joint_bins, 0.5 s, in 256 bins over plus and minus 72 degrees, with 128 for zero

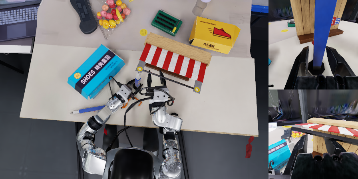R joints -62 -4 -5 -36 73 86 -68, 360 -29 258, 97 24 -1, 24 -97 1, 36. L joints -23 32 -25 -16 -36 22 -2, 359 32 61, 80 -58 -15, -58 -81 1, 36. Camera 154 24 919, 19 3 -98, 17 -99 1

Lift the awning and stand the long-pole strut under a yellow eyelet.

135 126 134 124 121 122 134 108 136 133 131 119 126 128 128 137
